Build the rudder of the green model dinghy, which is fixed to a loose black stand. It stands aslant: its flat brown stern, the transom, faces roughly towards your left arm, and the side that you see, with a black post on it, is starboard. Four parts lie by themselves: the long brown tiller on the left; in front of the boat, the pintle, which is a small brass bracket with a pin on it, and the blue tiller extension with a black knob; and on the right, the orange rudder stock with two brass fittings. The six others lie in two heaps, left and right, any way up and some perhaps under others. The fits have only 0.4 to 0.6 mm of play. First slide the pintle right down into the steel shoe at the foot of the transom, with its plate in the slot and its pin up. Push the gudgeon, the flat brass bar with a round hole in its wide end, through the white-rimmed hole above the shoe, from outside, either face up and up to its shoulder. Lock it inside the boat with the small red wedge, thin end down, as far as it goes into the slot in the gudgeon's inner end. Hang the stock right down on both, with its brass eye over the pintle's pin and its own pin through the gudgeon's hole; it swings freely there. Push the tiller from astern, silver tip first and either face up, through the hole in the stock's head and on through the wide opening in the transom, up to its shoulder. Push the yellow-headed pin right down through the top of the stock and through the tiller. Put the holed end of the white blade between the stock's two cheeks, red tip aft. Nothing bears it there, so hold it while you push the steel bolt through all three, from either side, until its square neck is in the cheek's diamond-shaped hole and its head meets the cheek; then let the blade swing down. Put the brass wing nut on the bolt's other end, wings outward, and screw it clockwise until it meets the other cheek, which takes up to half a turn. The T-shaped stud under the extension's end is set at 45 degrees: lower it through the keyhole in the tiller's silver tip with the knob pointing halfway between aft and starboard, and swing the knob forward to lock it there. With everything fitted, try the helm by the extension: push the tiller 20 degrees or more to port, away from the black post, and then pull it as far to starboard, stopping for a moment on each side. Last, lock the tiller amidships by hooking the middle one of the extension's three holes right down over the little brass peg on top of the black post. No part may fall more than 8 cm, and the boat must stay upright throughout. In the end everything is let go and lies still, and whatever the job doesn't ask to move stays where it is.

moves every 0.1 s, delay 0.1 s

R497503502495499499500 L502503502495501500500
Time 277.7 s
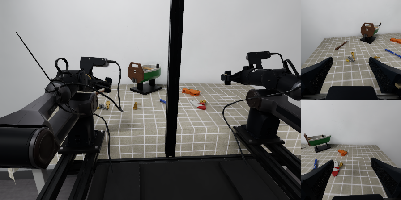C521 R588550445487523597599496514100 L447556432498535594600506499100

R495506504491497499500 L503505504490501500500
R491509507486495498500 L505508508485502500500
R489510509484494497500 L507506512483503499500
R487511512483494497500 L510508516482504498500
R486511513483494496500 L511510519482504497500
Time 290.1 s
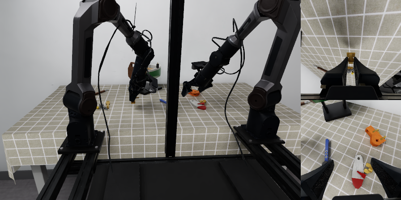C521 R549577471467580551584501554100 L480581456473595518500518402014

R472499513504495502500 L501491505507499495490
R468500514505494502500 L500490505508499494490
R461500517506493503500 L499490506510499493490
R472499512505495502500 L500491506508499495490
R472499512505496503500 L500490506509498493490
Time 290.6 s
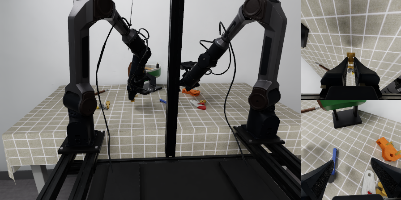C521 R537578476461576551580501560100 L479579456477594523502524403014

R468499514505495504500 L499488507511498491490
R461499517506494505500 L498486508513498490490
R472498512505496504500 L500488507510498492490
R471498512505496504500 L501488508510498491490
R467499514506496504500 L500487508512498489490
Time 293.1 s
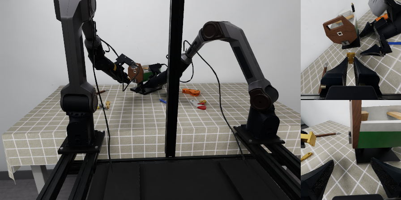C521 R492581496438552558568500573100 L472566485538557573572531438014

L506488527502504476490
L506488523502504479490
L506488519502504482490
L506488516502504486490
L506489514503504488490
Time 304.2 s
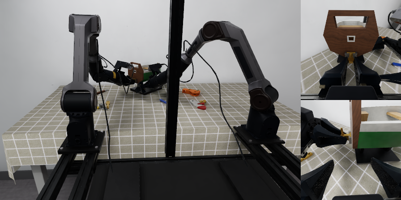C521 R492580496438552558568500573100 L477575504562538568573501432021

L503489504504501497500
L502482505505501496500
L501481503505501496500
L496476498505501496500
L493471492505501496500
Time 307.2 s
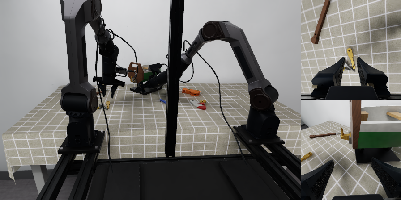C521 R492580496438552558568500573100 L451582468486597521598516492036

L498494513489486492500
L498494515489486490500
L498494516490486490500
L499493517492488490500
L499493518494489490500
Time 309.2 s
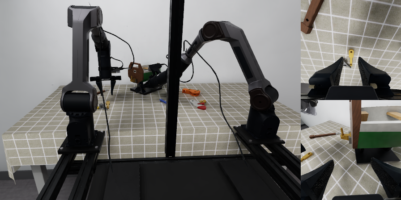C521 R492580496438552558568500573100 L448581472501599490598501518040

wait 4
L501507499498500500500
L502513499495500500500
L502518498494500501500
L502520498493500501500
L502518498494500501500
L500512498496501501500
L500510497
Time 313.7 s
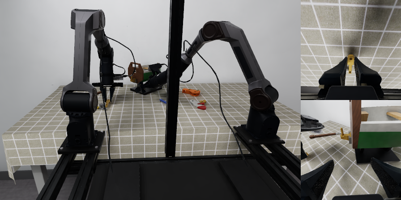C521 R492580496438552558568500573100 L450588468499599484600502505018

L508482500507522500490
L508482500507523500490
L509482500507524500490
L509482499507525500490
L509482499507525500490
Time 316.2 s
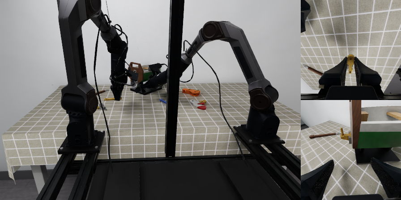C521 R492580496438552558568500573100 L465579453492599512495512401018

L511496499503525503490
L511496500503525503490
L510497500503525503490
L510498499502525503490
L511499499502525503490
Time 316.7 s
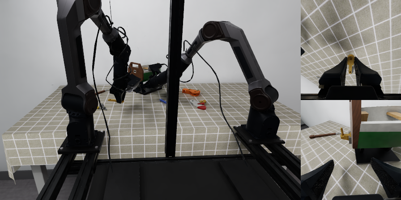C521 R492580496438552558568500573100 L468581450492599515461510408018

L511500499501525503490
L511500499501525503490
L511501499501525503490
L510503498500525504490
L510505498500525504490
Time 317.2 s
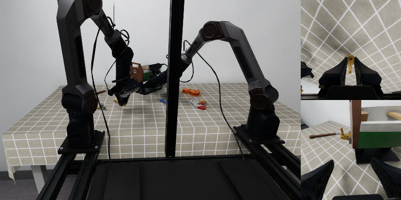C521 R492580496438552558568500573100 L471583448493599516435508424018

L510506497499525504490
L510507498499524504490
L509507499499521504490
L507505501500516503490
L506504502500511502490
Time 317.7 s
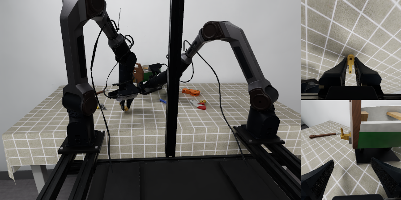C521 R492580496438552558568500573100 L473588445493599514413501451018

L505504503501507501490
L505504503501506500490
L504503503501505500490
L504503503501503500490
L504503504
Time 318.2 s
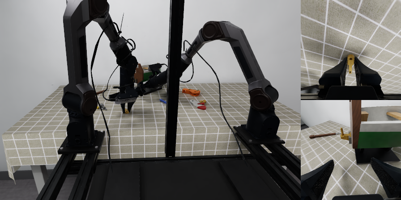C521 R492580496438552558568500573100 L474591444492599514409499458018

L504501504
L503501503
L502500502
L502500501
L502500501
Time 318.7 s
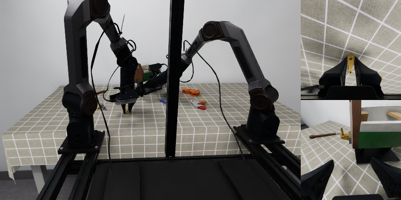C521 R492580496438552558568500573100 L475592445493598516408500460018

L502500501
L502500501
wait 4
L501500501500499500514
L500500501500499500514
L500499501500500500511
hold
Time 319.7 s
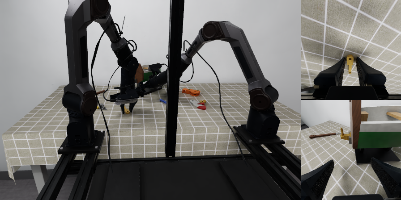C521 R492580496438552558568500573100 L475592445492599515408498460029

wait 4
L502494501
L502489500
L501483499501496497500
L500477498502493495500
L500478498503487492500
L499483498504483490500
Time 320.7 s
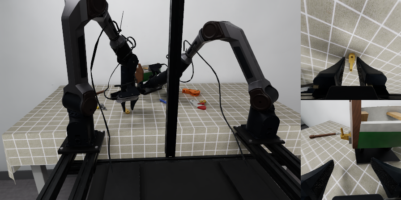C521 R492580496438552558568500573100 L476588445495599516410503457030

L498488498504480489500
L498491497504478488500
L499492498504478487500
L499492499505478487500
L499492499505478487500
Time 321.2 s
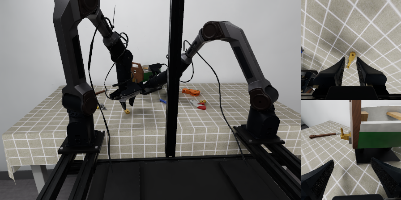C521 R492580496438552558568500573100 L476585444504598520425517436030

L500492499505477486500
L500492499504477486500
L500492500504477486500
L499492500504478486500
L499492500504478486500
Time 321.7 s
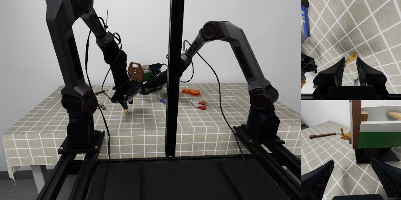C521 R492580496438552558568500573100 L477584444514595528451531419030

L500492500504477486500
L500492500504477486500
L500492500504477486500
L500492499504478486500
L500492499503478485500
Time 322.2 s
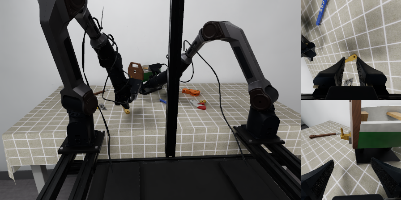C521 R492580496438552558568500573100 L477583443520591537483540410030

L501492500503478485500
L501493500503478485500
L500493500503478485500
L500493500503479485500
L501493500503479485500
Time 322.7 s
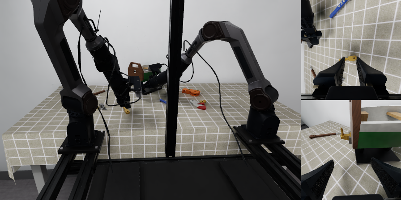C521 R492580496438552558568500573100 L478582443524586546517543411030

L501493499503479484500
L500492499503478484500
L500493500502478484500
L500493500502478484500
L500494500502478484500
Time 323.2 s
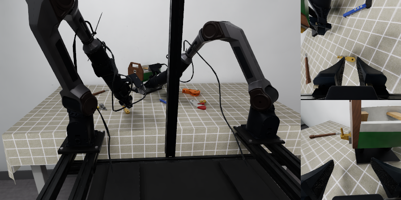C521 R492580496438552558568500573100 L478581442525580554549538421030

L499494500502479484500
L499494500501479484500
L499494499501479484500
L499495499501478484500
L498496499501478484500
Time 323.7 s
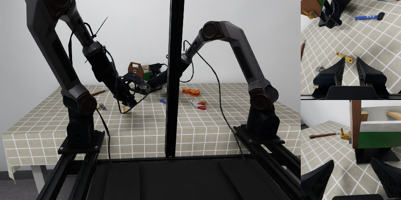C521 R492580496438552558568500573100 L479580442524575561575526439030

L498497500501477484500
L498499499501478485500
L498500499501477486500
L497500499501477486500
L496501499502476487500
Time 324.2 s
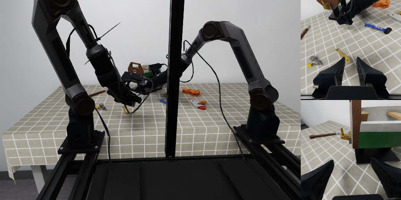C521 R492580496438552558568500573100 L480580441519571568593511464030

L496501499503476488500
L497501499505476490510
L498500500507476491510
L500499501509478492505
L500499501510480494500
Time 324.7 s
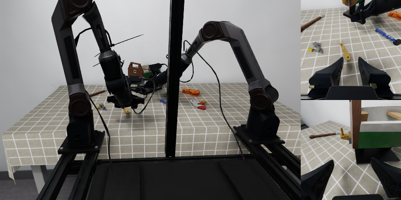C521 R492580496438552558568500573100 L478583440503566575600501494039

L500499501511483495500
L500500501511485497500
L500499501510487497500
L501499501509489497500
L501498501507493497500
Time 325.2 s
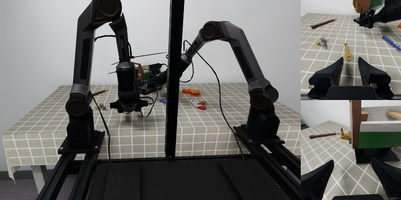C521 R492580496438552558568500573100 L478584440488555582599500515040

L501497501504496497500
L501496501502498498500
L501496501502499498500
L501496501
L501496501
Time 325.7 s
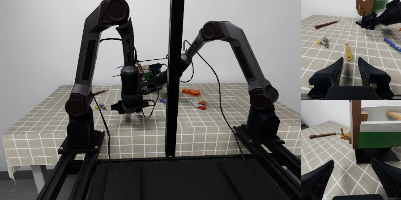C521 R492580496438552558568500573100 L478585440484552584598498519040

L501497501
L501498501
hold
hold
hold
hold
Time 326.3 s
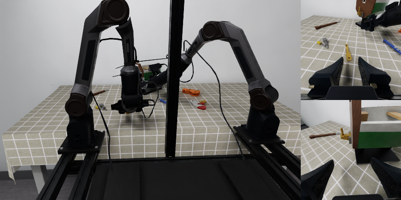C521 R492580496438552558568500573100 L478584440485551585598497519040

hold
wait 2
L497505504500494500500
L495509508500488500500
L492513511500485501500
L490514511500486502500
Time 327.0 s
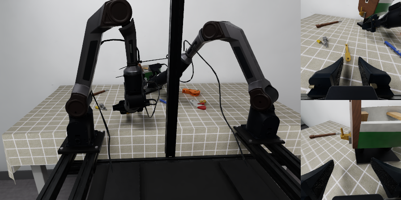C521 R492580496438552558568500573100 L479585442480551583596495526040

L490513510500489502500
L493509506500493502500
L494507505500496502500
L495506506500497502500
L494506507
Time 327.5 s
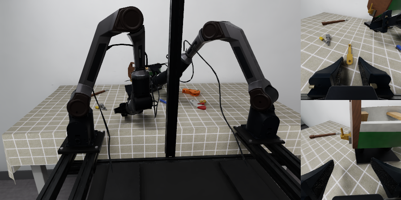C521 R492580496438552558568500573100 L476589445469551580592496538040

L496505507
L497506506
L498508505
L499507503
L500505502
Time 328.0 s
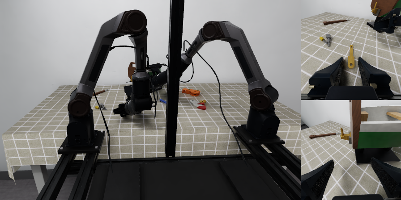C521 R492580496438552558568500573100 L474590447466550580591496541040

L500503501
L500503500
L500503500
L500503500
L500502500
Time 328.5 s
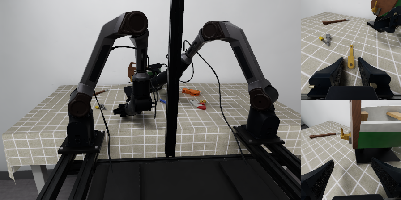C521 R492580496438552558568500573100 L474591448467550580591497540040

hold
L500501500499500500460
L500501500499500500460
L500501500499500500476
L500501499499500500484
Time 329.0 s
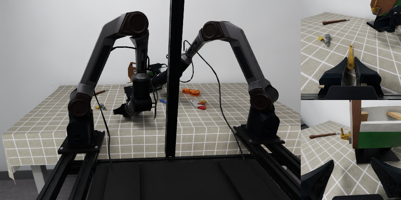C521 R492580496438552558568500573100 L474591448467550580592497540018

L500501499499500500483
L500501499499500500483
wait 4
L500495500
L500490500
L500486501500502499490
L497483503502503499490
L495481507503505497490
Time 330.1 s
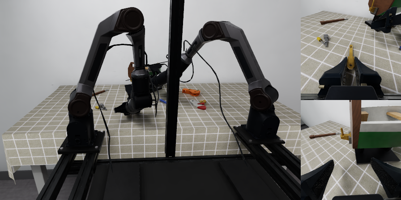C521 R492580496438552558568500573100 L476589448470552579592496538018

L494480509504507496490
L495477513506510493490
L495473516507512490490
L495470519508513487490
L496468521509514486490
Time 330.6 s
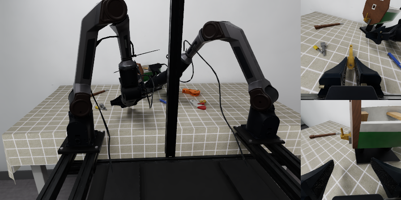C521 R492580496438552558568500573100 L474581452484551584595485527018

L497468521509513487490
L498469521510512487490
L499471521510511489490
L498472520510510490490
L499474520509510492490
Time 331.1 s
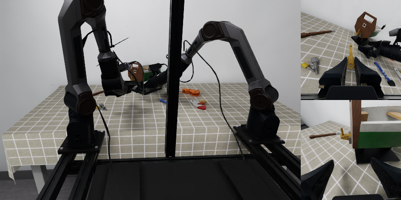C521 R492580496438552558568500573100 L472570461506543590594467510018

L499475520509510494490
L500477520508511496490
L501476521508512497490
L502476522507513498490
L502478522507514499490
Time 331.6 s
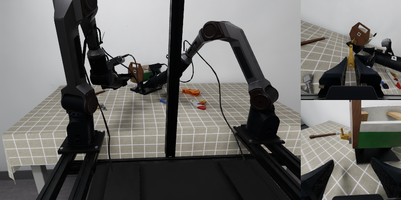C521 R492580496438552558568500573100 L469564469520536591592461496018

L502480522506515501490
L502482522506516503490
L502487522504517506490
L501490521503518507490
L501492520502519509490
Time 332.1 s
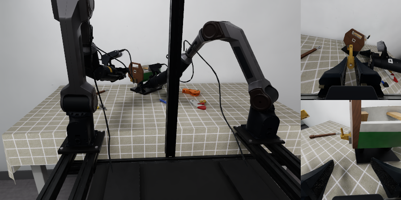C521 R492580496438552558568500573100 L468558479536533587591467475018

L501494519502520511490
L501497518501520512490
L500499517501520513490
L500500515501519514490
L500501514500518514490
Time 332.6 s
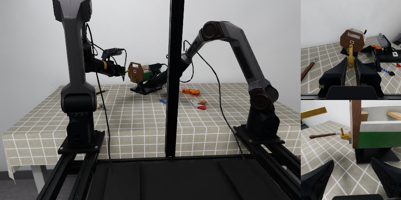C521 R492580496438552558568500573100 L467558487552540576585484450018

L500502512500516513490
L500503510500514511490
L503502509500510508490
L506501508499507504490
L508500508499504502490
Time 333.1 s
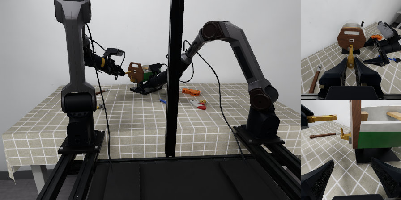C521 R492580496438552558568500573100 L466559492557550565575499434018

L508499506
L509497505
L510496506
L510496507
L509497506
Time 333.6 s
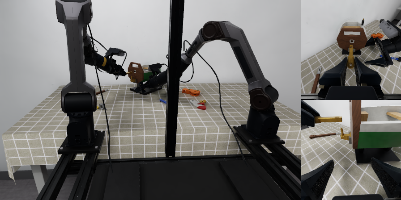C521 R492580496438552558568500573100 L467560494557552563574501433018

L507497504
L505496502
L505496502
L505495502
L505496501
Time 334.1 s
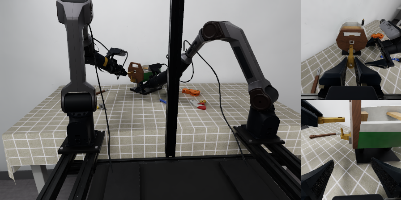C521 R492580496438552558568500573100 L468560495557553563574501433018

L503497500
L502498500
L502498500
L502498500
hold
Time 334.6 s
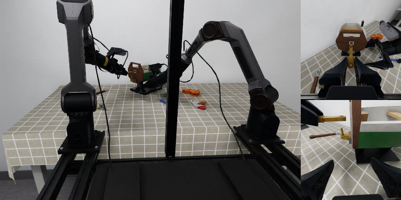C521 R492580496438552558568500573100 L469560495558552563574500433018

hold
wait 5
L501501501
L502501501501500500490
L502501502
L502501503
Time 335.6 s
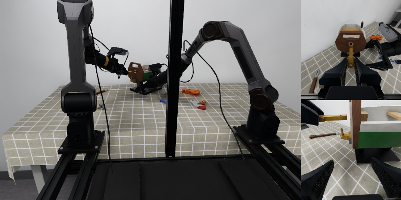C521 R492580496438552558568500573100 L470559496558551563574499433018

L502502503
L502501503
L500501503
L499502502
L498502501
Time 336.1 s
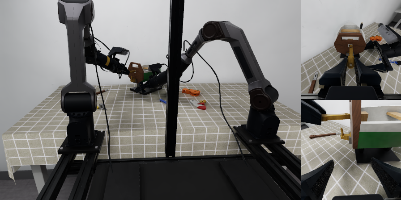C521 R492580496438552558568500573100 L471559496559550563573499432018

L498502501
L498502501
L499501501
L500501502
L500501502
L501500502
L501499502
